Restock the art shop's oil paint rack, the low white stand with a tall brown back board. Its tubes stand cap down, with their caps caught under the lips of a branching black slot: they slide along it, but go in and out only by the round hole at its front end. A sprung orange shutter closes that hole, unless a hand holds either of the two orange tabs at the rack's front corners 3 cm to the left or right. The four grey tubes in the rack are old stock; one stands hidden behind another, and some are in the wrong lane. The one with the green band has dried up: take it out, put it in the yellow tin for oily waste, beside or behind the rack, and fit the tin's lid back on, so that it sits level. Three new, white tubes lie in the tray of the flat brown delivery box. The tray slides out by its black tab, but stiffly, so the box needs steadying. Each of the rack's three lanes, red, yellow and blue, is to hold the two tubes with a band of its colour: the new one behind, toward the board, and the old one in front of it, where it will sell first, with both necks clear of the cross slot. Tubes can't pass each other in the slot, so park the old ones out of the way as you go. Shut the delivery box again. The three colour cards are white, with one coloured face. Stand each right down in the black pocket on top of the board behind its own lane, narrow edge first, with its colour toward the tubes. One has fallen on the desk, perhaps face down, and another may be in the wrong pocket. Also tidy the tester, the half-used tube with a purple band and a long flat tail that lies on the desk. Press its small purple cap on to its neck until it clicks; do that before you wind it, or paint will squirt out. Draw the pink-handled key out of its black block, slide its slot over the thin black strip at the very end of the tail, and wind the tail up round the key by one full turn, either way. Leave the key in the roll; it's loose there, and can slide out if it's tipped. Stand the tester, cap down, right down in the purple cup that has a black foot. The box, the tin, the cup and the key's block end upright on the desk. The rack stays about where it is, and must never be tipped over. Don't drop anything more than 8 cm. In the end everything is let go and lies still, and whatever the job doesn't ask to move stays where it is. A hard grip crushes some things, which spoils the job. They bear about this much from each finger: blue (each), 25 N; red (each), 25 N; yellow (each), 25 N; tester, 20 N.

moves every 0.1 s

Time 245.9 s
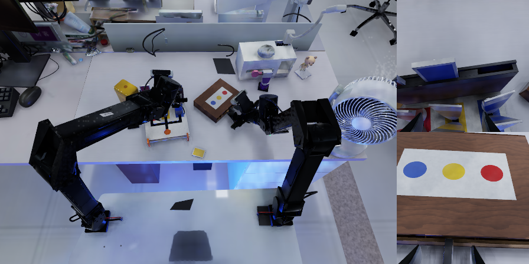C561 R540703387439554558568499573040 L473672382492565576600505506047

R503490498 L488482527512487495500
R502488497 L492483525510491496500
R501493497 L496479519510493496500
R500495497 L497479517510495496500
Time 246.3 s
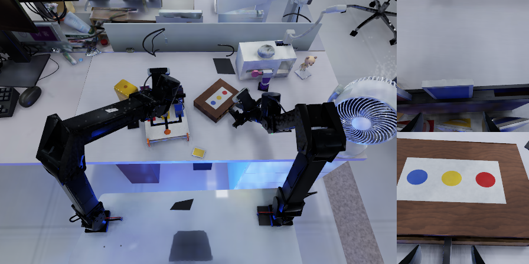C561 R541699386439554559569499572040 L471674387487563577599504514047

R500495497 L497481517509496496500
R500493498 L497482517509496496500
R500493498 L498482516508497497500
R499493498 L499481516508498497500
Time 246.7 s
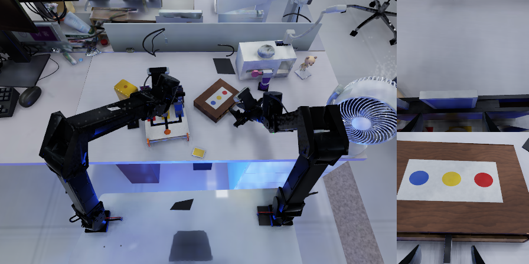C561 R542697386440554559570499572040 L470675389486562577599504515047

R499492498 L499481517508498497500
R499494499 L500480515508498496500
R499497500 L500479513508498496500
R498498500 L500479512508497496500
